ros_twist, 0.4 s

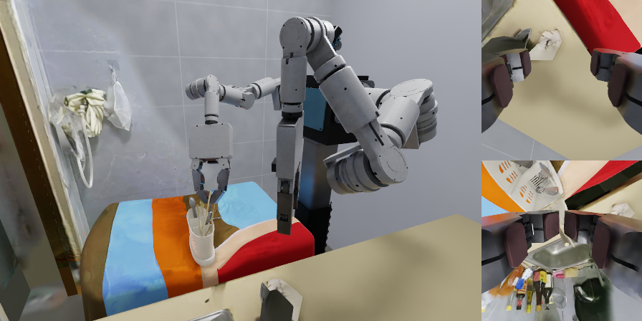R 608 200 205, 16 45 -88, -83 54 13, 17. L 441 441 259, -7 -4 -100, -66 -75 7, 102. Camera 759 927 631, -32 -88 -34, -94 34 0

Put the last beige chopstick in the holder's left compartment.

right_twist: {linear: {x: 0.004, y: -0.001, z: -0.026}, angular: {x: 0.00, y: 0.00, z: 0.00}}
right_gripper: {position: 0.016}
left_twist: {linear: {x: 0.000, y: 0.000, z: 0.000}, angular: {x: 0.00, y: 0.00, z: 0.00}}
left_gripper: {position: 0.101}
